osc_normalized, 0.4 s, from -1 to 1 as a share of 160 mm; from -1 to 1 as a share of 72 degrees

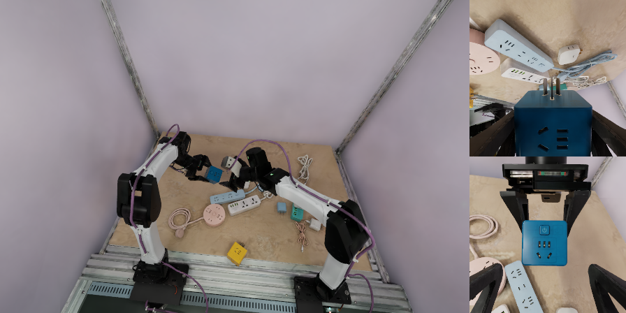R 351 99 216, 28 81 -52, 96 -18 24, 83. L 375 178 168, 6 -68 -73, 95 -18 25, 60. Camera -90 42 871, 64 3 -77, 9 -100 3

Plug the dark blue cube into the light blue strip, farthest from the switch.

[-0.001, -0.001, -0.002, 0.000, 0.000, 0.000, -0.90, 0.001, 0.000, 0.001, 0.002, -0.002, 0.001, 0.57]
